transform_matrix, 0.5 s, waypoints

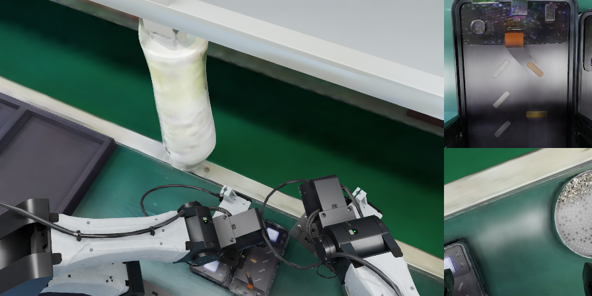R 230 -111 133, 32 -11 -94, -31 -95 1, 96. L 178 90 50, 34 -1 -94, 0 -100 1, 80. Camera -17 3 825, 45 21 -87, 42 -91 0
right matrix: 0.897 -0.307 0.318 0.230 -0.285 -0.952 -0.114 -0.111 0.337 0.011 -0.941 0.133; gripper: 0.096
left matrix: 0.940 -0.002 0.340 0.178 0.000 -1.000 -0.005 0.090 0.340 0.005 -0.940 0.050; gripper: 0.080

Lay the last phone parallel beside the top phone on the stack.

right matrix: 0.897 -0.307 0.319 0.230 -0.285 -0.952 -0.112 -0.111 0.338 0.010 -0.941 0.133; gripper: 0.098
left matrix: 0.945 -0.002 0.328 0.175 -0.003 -1.000 0.005 0.092 0.328 -0.006 -0.945 0.034; gripper: 0.065
